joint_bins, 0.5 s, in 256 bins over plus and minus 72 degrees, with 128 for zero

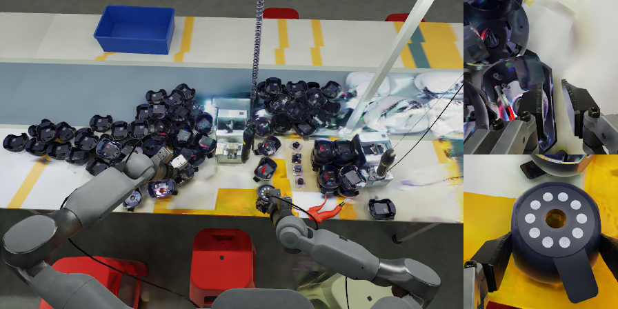R joints -18 43 -40 118 98 -24 65, 502 -92 30, 64 12 -76, 17 -99 -1, 75. L joints -38 -34 93 -87 -76 30 23, 580 230 56, 33 -38 -86, -76 -65 0, 18. Camera 64 43 1148, 49 1 -87, 3 -100 0

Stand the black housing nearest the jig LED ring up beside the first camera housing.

130 129 125 127 129 130 129 225 127 123 134 131 123 123 126 45
